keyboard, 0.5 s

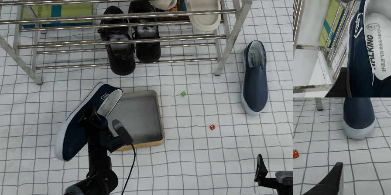R 376 897 158, 0 40 92, 100 1 -1, 100. L -143 856 275, -17 39 91, 35 88 -31, 73. Camera 1013, 0 93 36, 100 0 0

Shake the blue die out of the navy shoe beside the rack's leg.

L> d13 f2 s5 i1 e4 j9 x20
